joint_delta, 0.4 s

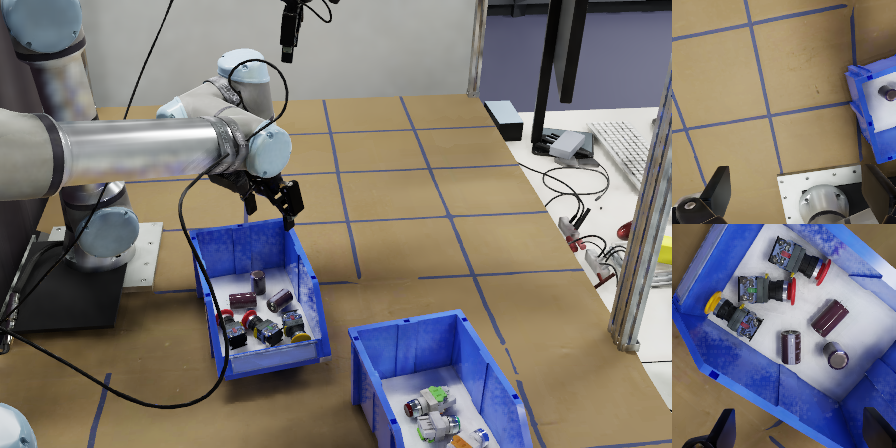R joints 130 -79 95 -115 -90 174, 370 116 234, 10 10 -99, -73 68 0, 87. L joints -70 -84 -79 -113 94 30, 423 408 435, -11 4 -99, -15 -99 -2, 88. Camera 374 -1120 990, 8 85 -53, 100 -9 0

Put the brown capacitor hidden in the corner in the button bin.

R499499493511503500501
